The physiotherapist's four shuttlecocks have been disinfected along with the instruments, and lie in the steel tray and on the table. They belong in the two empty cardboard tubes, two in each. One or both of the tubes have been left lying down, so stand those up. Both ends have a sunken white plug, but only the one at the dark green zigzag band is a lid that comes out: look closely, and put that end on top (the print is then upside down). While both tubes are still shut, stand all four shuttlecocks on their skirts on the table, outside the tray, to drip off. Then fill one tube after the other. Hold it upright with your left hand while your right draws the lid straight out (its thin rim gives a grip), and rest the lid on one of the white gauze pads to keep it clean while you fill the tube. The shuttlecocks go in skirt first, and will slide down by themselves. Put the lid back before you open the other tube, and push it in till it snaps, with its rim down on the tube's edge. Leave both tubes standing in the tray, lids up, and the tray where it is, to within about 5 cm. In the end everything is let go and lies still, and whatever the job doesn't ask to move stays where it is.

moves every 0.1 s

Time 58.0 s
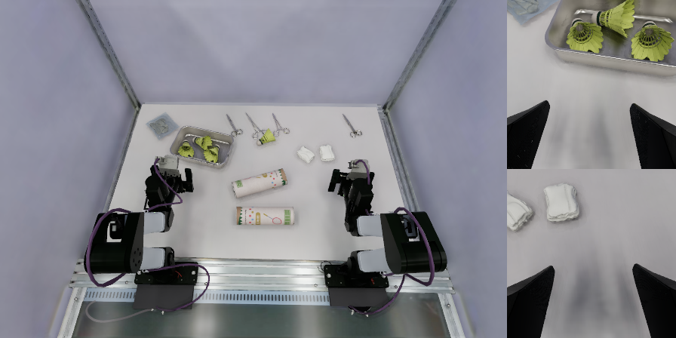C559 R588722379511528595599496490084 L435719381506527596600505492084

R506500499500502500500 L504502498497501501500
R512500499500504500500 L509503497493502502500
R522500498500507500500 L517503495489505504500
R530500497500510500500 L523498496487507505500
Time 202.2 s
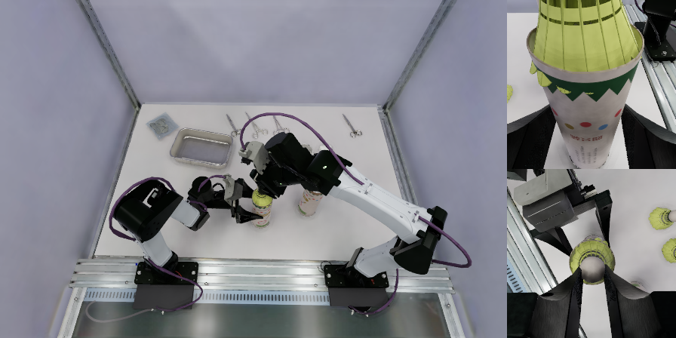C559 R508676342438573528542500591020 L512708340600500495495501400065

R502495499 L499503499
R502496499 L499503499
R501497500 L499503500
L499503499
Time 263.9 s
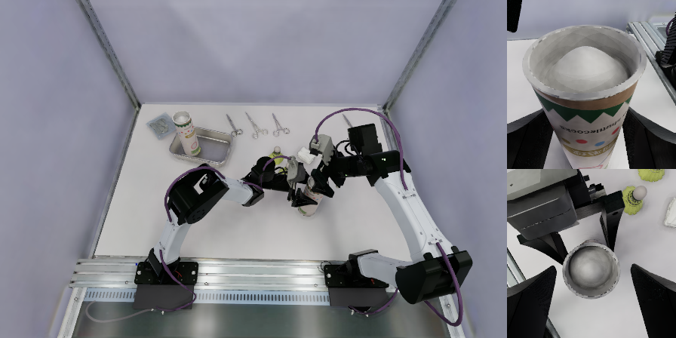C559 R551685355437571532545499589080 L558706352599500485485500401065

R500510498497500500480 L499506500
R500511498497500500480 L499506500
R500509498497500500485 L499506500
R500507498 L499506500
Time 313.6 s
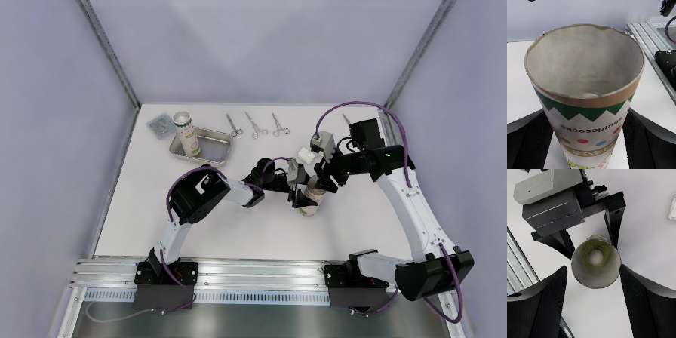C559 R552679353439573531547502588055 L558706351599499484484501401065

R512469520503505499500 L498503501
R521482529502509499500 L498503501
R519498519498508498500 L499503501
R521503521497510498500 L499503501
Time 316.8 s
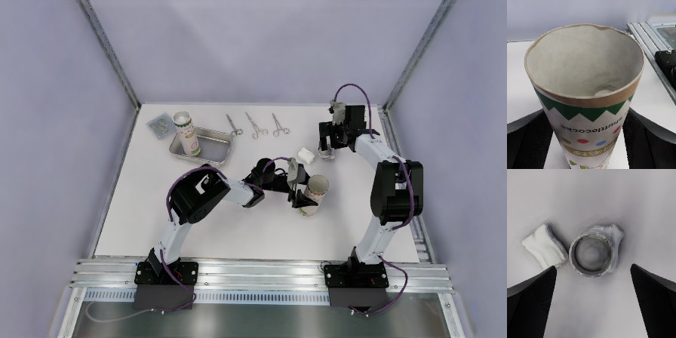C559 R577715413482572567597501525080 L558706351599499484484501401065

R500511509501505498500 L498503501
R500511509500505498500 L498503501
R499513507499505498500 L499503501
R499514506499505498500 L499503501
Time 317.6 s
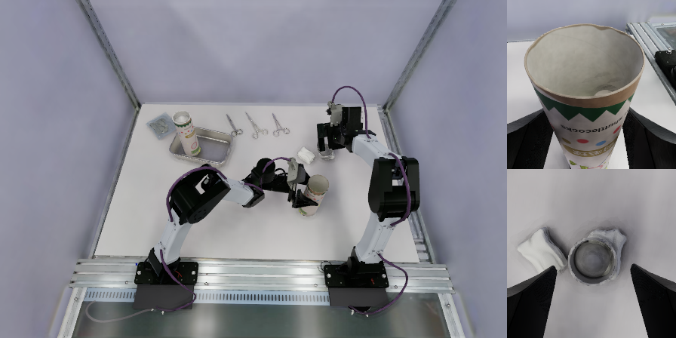C559 R576719415482572567597501524080 L558706351599499484484501401065

R501504504500504498500 L498503501
R501504504500504498500 L498503501
R501502504500504499500 L499503501
R501500504501503499500 L498503501
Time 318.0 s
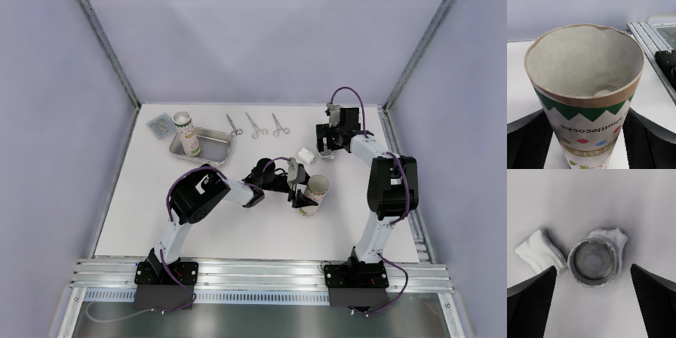C559 R575721415485573566598501522080 L558706351599499484484501401065

R502498504 L498503501
R501496503 L498503501
R500497502 L498503501
R499497502 L499503501
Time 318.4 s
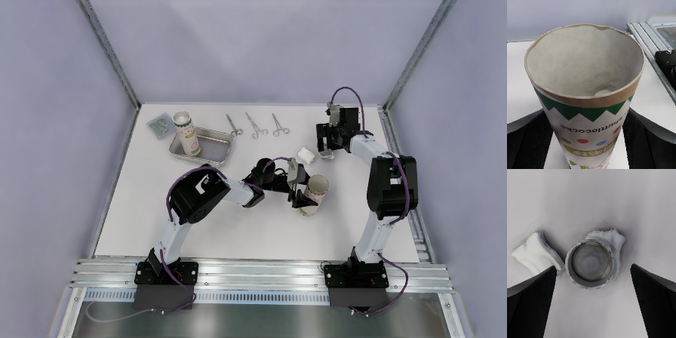C559 R576721416486573567598500520080 L558706351599499484484501401065

R499497501 L498503501
R499497501 L498503501
R499498501 L498503501
R499498501 L498503501
R500498501 L498503501
R500498501 L498503501
R500498501 L499503501
L499503501
L498503501
L498503501
L498503501
R499505500 L498503501
R498510501 L498503501
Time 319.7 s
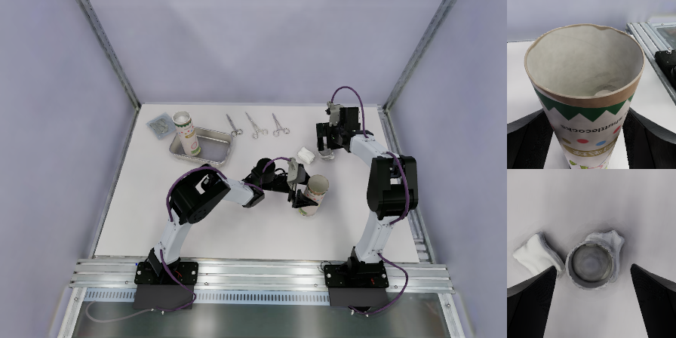C559 R576720416486572568598500520080 L558706351599499484484501401065

R497515501 L498503501
R497520501 L498503501
R498522499500500500500 L498503501
R499522497 L498503501
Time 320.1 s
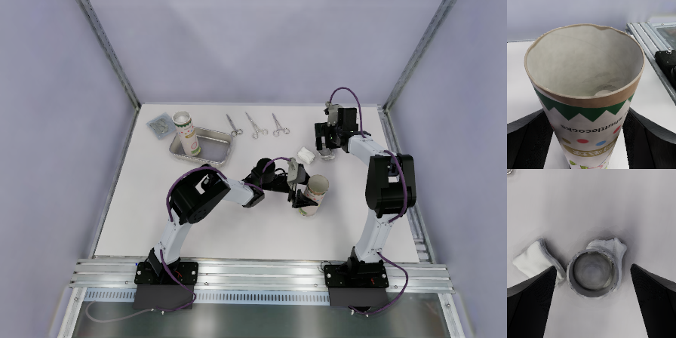C559 R575722419486571569598499521080 L558706351599499484484501401065

R500526493 L499503501
R500529490496500500500 L499503501
R500526490496501500500 L498503501
R501522490496501500500 L498503501
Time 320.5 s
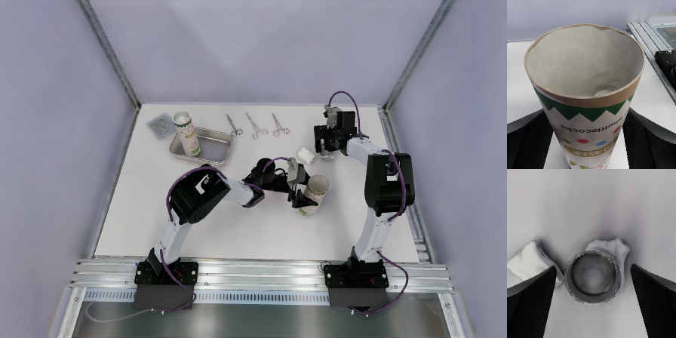C559 R575725419486571569598499521080 L558706351599499484484501401065

R501517491497501500500 L498503501
R501514491497500500500 L498503501
R500514490496500500480 L498503501
R501515490496501500480 L498503501
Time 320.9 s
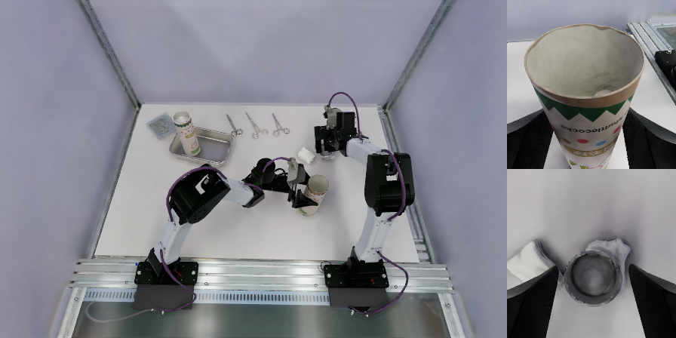C559 R575726418486571569598499521068 L558706351599499484484501401065

R501514491496501500485 L498503501
R501510493 L499503501
R500505497 L498503501
L498503501
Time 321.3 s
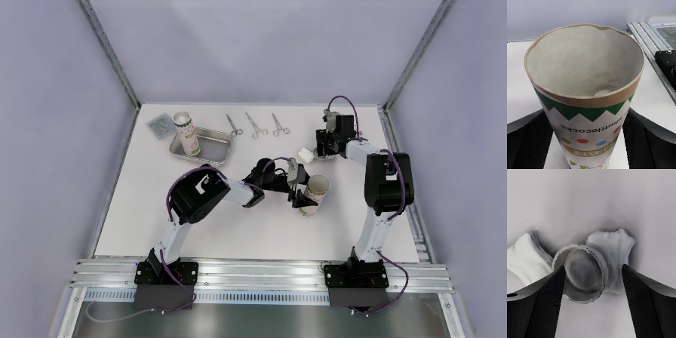C559 R575730416486573567598500521060 L558706351599499484484501401065

L498503501
R500496500501500500500 L499503501
R500492500 L499503501
R500485500503500500500 L498503501
R500478501505500500500 L498503501
R500472501507500500500 L498503501
R500465501508500500500 L498503501
R500464503508500500500 L498503501
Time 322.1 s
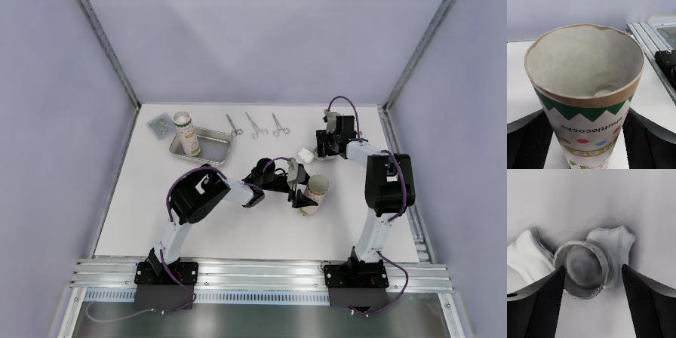C559 R575728415486572568598500521060 L558706351599499484484501401065

R500467504508500500500 L498503501
R500474503506500500500 L498503501
R500480503505500500500 L498503501
R500480503505500500500 L498503501
R500480503505500500500 L499503501
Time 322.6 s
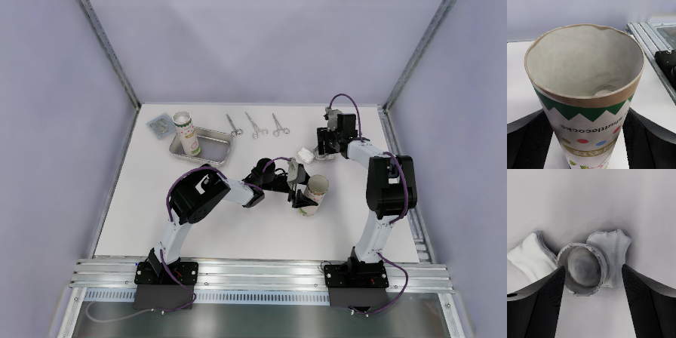C559 R575725416486570570598500520060 L558706351599499484484501401065

R500482502504500500500 L499503501
R500486502503500500500 L499503501
R500494501 L498503501
L498503501
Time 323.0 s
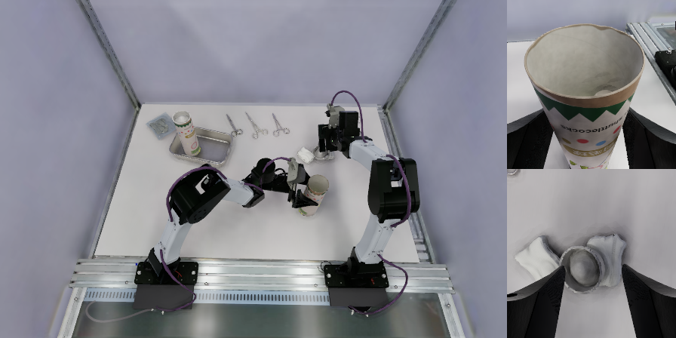C559 R575720416486567572598499520060 L558706351599499484484501401065

R500502500 L498503501
R499502500 L498503501
R499502500 L498503501
R500502500 L498503501
R500502500 L498503501
R501502500 L498503501
R501502500 L498503501
R501502500 L498503501
R500502500 L498503501
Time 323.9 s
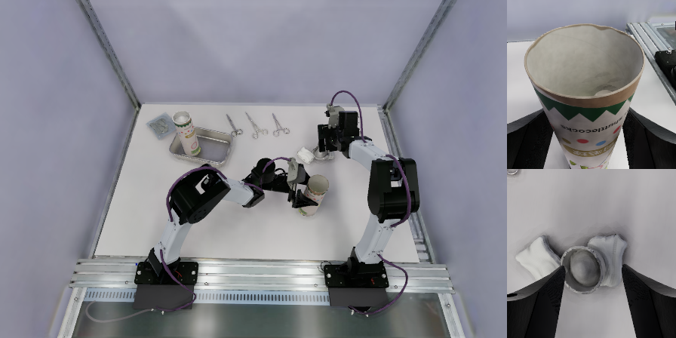C559 R575720416486567572598499521060 L558706351599499484484501401065

R500503499499497498524 L499503501
R499503498498495496524 L499503501
R498504497496490493518 L498503501
R497505495494485490500 L498503501
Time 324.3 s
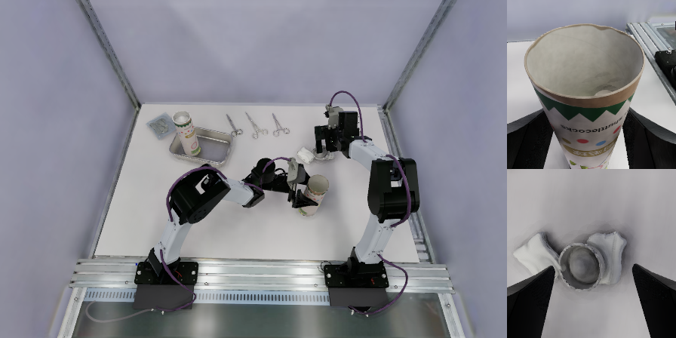C559 R575721416486569571597497522083 L558706351599499484484501401065

R496505495493480487500 L498503501
R493508494492476486500 L498503501
R491512491491473485500 L498503501
R489514489490472486500 L498503501
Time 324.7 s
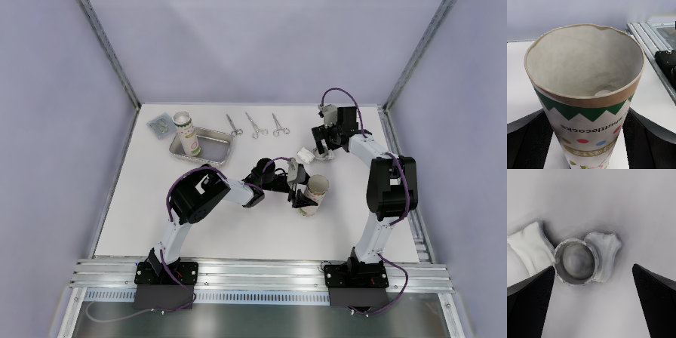C559 R575720415483574565590485540083 L558706351599499484484501401065

R489513489490471487500 L498503501
R488511490490470487500 L498503501
R488510490491469488500 L498503501
R487510489491469489500 L499503501
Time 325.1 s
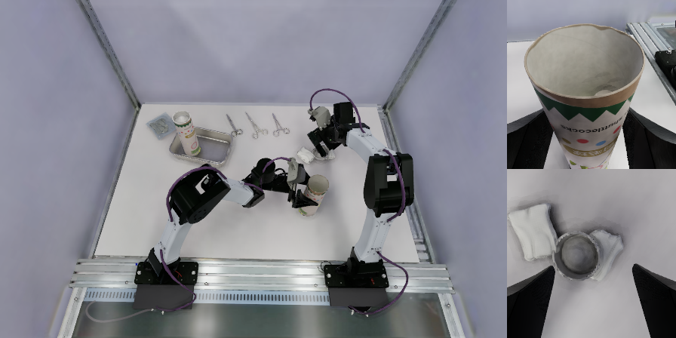C559 R573720414479580556576477561083 L558706351599499484484501401065

R487510488491469490500 L499503501
R487510489491468491500 L498503501
R486510489491468492500 L498503501
R486510488491467493500 L498503501
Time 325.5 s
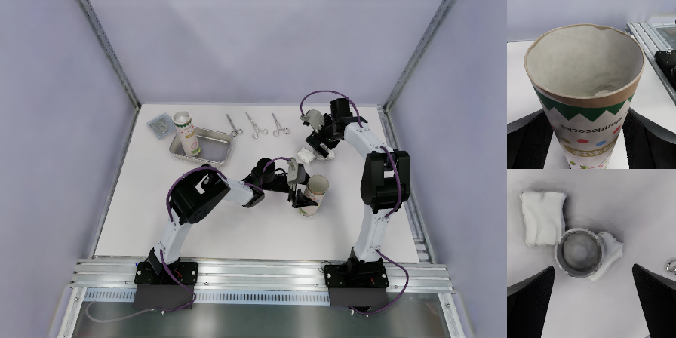C559 R571720414475585546555474579083 L558706351599499484484501401065

R486510487491467494500 L498503501
R485510486491467495500 L498503501
R485510486491467496500 L498503501
R485510485491468497500 L499503501
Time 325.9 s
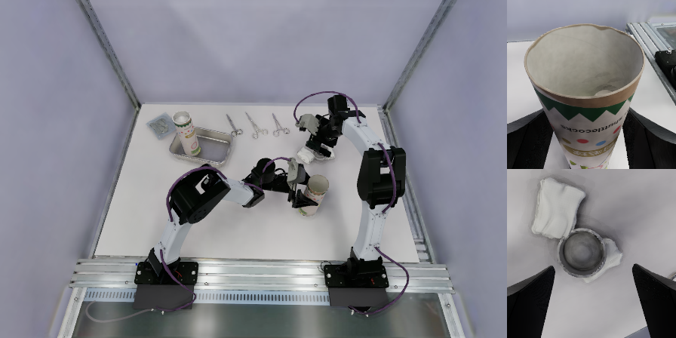C559 R569720413471589536533474591083 L558706351599499484484501401065

R486510486491471499500 L498503501
R486510488491475500500 L498503501
R488509490492481501500 L498503501
R489508491493486502500 L498503501
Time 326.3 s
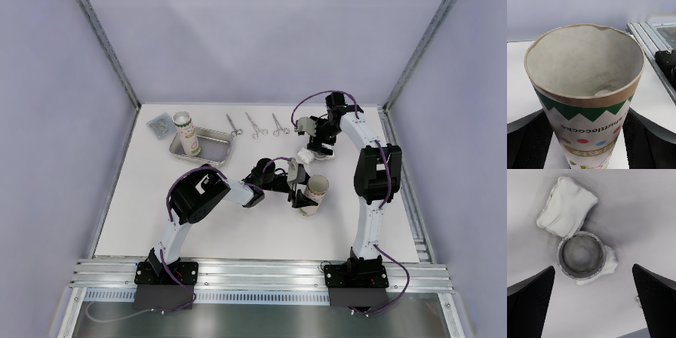C559 R568721414468591526512476596083 L558706351599499484484501401065

R490508490494490503500 L498503501
R491508490494493503500 L498503501
R491508491495495504500 L499503501
R491508492495496504500 L499503501
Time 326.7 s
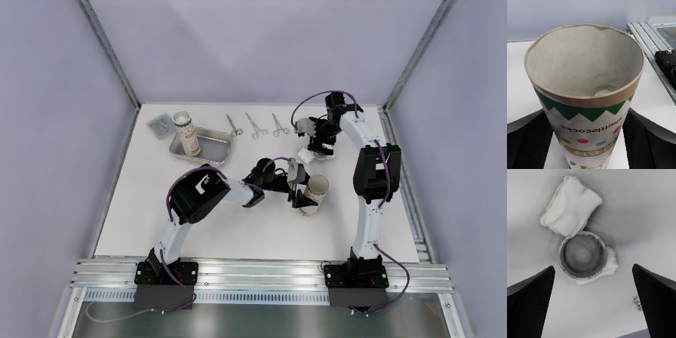C559 R567721413467592523507478597083 L558706351599499484484501401065

R491508492495496504500 L498503501
R492507493495497503500 L498503501
R495505495497498502500 L498503501
R497501497 L498503501
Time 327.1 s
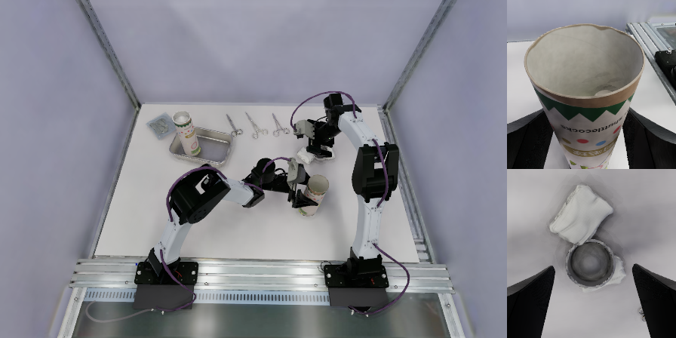C559 R566723411465592519505482598083 L558707351599499484484501401065

R499499499 L498503501
L498503501
L499503501
L498503501
L498503501
L498503501
L498503501
L498503501
L498503501
L499503501
R503505501501500500500 L499503501
R505510502502499500500 L498503501
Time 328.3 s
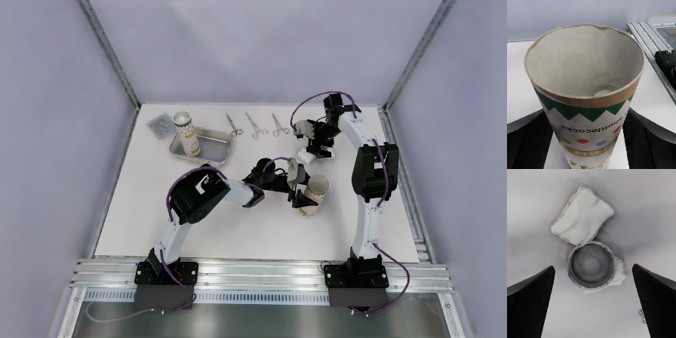C559 R565724411464591518504482598083 L558707351599499484484501401065

R506514503 L498503501
R507514504503499500500 L498503501
R505508506504499500500 L498503501
R506507507504500500500 L498503501
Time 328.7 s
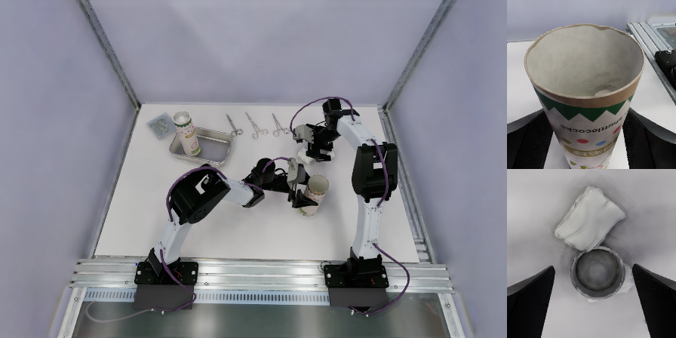C559 R565728410464592517503483598083 L558707351599499484484501401065

R507506508504500500500 L498503501
R507505508503500500500 L498503501
R508506506 L498503501
R510508505 L498503501
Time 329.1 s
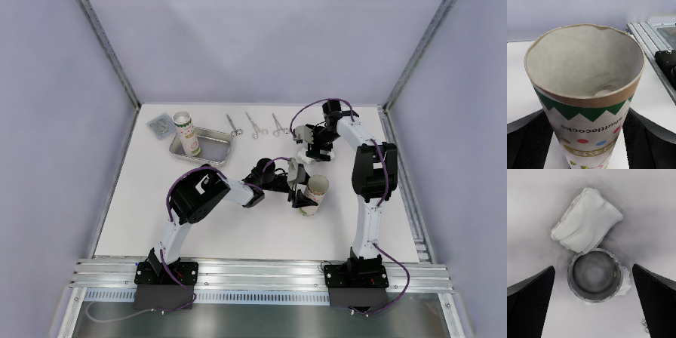C559 R565729411464591519502481598083 L558707351599499484484501401065

R511511504500501500500 L498503501
R510511503 L498503501
R508509503 L499503501
R507509502 L499503501
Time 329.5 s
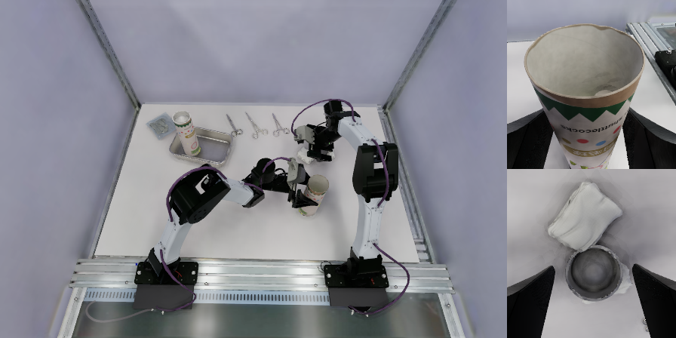C559 R566729411464591519502480598083 L558707351599499484484501401065

R506509502 L498503501
R506509502 L498503501
R506509502499501500474 L498503501
R506509502499501500474 L499503501
R504509500499501500481 L498503501
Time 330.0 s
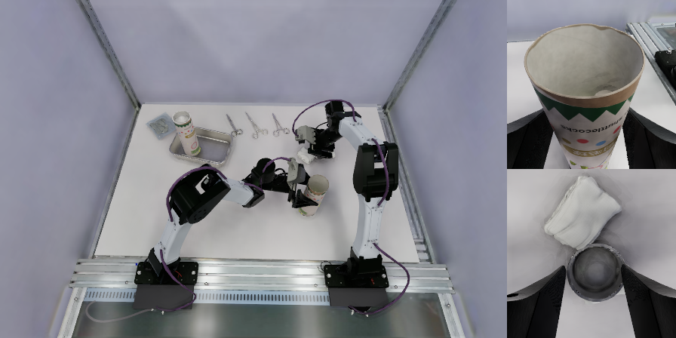C559 R568730412464591520503480598059 L558707351599499484484501401065

R501506500 L498503501
R499502500 L498503501
L498503501
R499498501 L498503501
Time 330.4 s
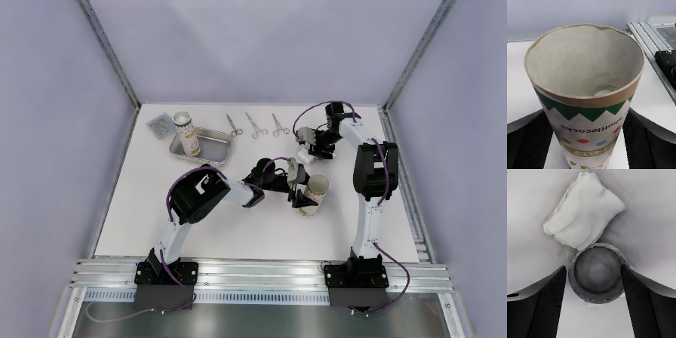C559 R568732412464591519503481598058 L558707351599499484484501401065

R499498501 L498503501
R499499501 L498503501
L499503501
L498503501
L498503501
L498503501
L499503501
R499498501 L499503501
R499498501 L498503501
L498503501
L498503501
L498503501
L498503501
R499496500 L498503501
R498494499 L498503501
R497492498499500500500 L499503501
R497490497 L498503501
R496488494498500501500 L498503501
R495490489496500501500 L498503501
R495487494497500502526 L499503501
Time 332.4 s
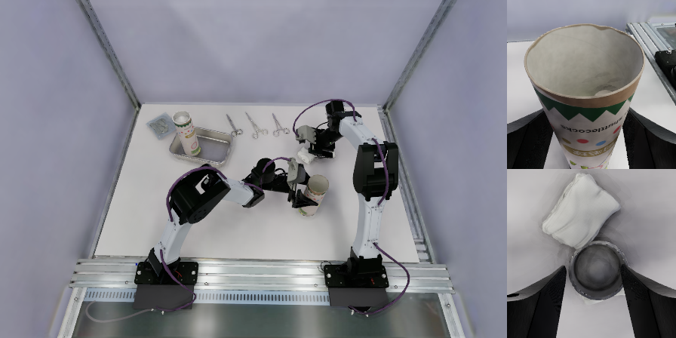C559 R568730412464591519503481598061 L558707351599499484484501401065

R496482502499501502526 L499503501
R496484504501501501519 L498503501
R497491500 L498503501
R498501493497501500500 L498503501
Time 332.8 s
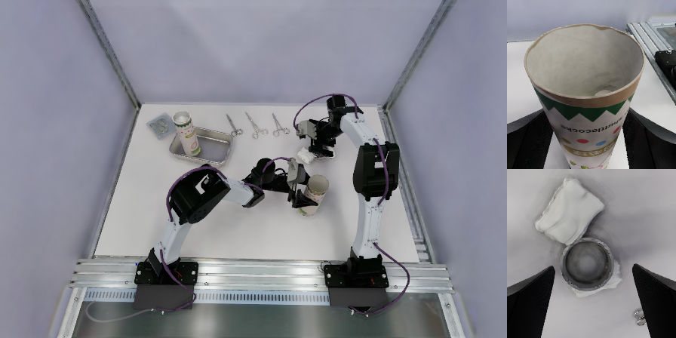C559 R568725414463590521503478598083 L558707351599499484484501401065

R498502492496501500500 L498503501
R498502492496501500500 L498503501
R498502492496501500500 L498503501
R498502494 L499503501
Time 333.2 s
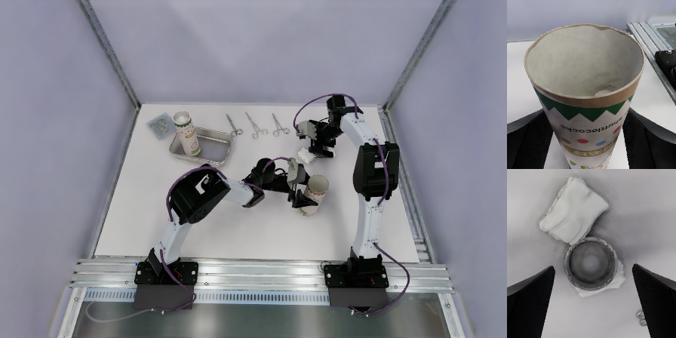C559 R568726413463591520504480598083 L558707351599499484484501401065

R498501496 L498503501
R499501498 L498503501
R499500499 L498503501
L499503501
